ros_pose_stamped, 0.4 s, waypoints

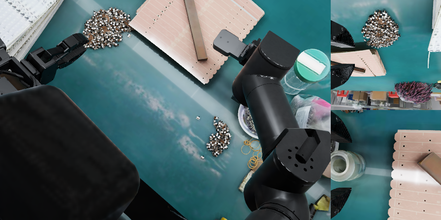R 480 -93 41, 0 1 -100, 100 9 0, 81. L 258 297 145, 86 -7 -50, 50 -4 87, 30. Camera 133 -92 1158, 13 11 -99, 65 -76 0
right_pose: {position: {x: 0.4798, y: -0.0926, z: 0.0408}, orientation: {x: -0.676, y: -0.737, z: -0.001, w: 0.004}}
right_gripper: {position: 0.0809}
left_pose: {position: {x: 0.2578, y: 0.2966, z: 0.1447}, orientation: {x: 0.638, y: 0.585, z: 0.340, w: 0.368}}
left_gripper: {position: 0.0300}

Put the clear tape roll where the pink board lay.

right_pose: {position: {x: 0.4804, y: -0.0933, z: 0.0433}, orientation: {x: -0.677, y: -0.736, z: 0.000, w: 0.002}}
right_gripper: {position: 0.0268}
left_pose: {position: {x: 0.2578, y: 0.2966, z: 0.1452}, orientation: {x: 0.639, y: 0.584, z: 0.339, w: 0.368}}
left_gripper: {position: 0.0295}
